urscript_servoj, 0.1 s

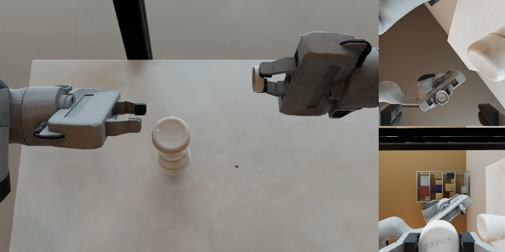R joints -29 18 22 -136 80 92 -17, 456 -94 286, 0 100 -1, 0 -1 -100, 37. L joints 12 16 -4 -143 -82 89 -28, 407 94 255, 1 -100 -1, 60 1 -80, 77. Camera 143 14 915, 35 0 -94, 0 -100 0
servoj([-0.4996, 0.3169, 0.3803, -2.3745, 1.3943, 1.6143, -0.2982]) # right
rq_move(134) # right
servoj([0.2077, 0.2842, -0.0736, -2.5020, -1.4342, 1.5462, -0.4882]) # left
rq_move(5) # left

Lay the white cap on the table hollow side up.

rq_move(255) # right
servoj([0.2129, 0.2862, -0.0789, -2.5012, -1.4347, 1.5454, -0.0756]) # left
rq_move(0) # left
